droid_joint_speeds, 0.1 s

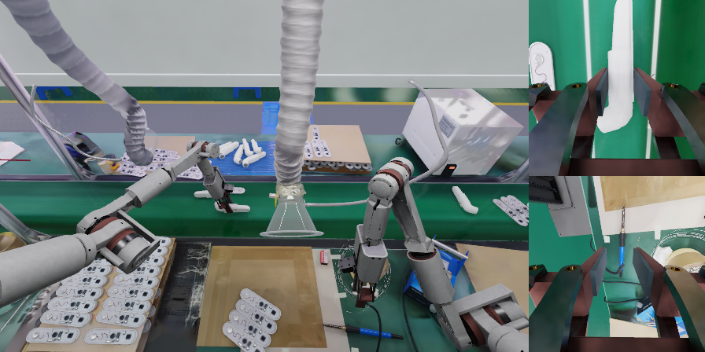R joints 133 -83 -115 -103 41 149 -37, 345 -221 185, -20 -7 -98, 97 -12 -19, 32. L joints -138 -100 123 -36 -30 73 66, 741 145 27, 5 -25 -97, -100 1 -6, 26. Torso joints 644. Base. Camera 112 1 812, 72 1 -70, 1 -100 0

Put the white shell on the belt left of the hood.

[0.00, 0.00, 0.00, 0.00, 0.00, 0.00, 0.00, 0.57, -0.04, -0.06, -0.01, 0.27, -0.01, -0.16, 0.07, 0.75, 0.000, 0.000, 0.000, 0.00]
